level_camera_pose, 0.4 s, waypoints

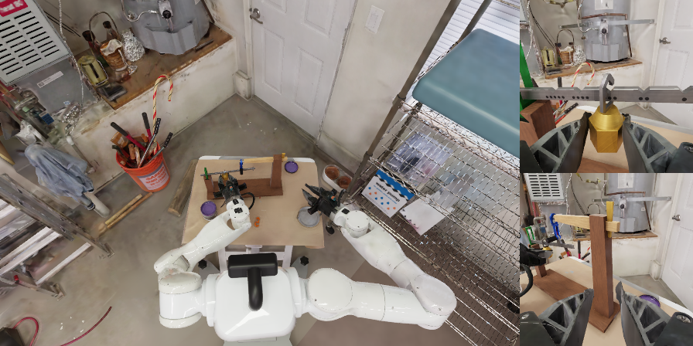R 209 1045 538, -61 28 74, 77 1 64, 21. L -136 1144 642, -32 26 91, 94 0 33, 32. Camera 1283, 2 86 50, 100 -2 0
R552761384439528574577501564021 L466786410468526591594500533032

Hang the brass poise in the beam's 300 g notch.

R552761384439528574577501564022 L466788410468526591594500533000
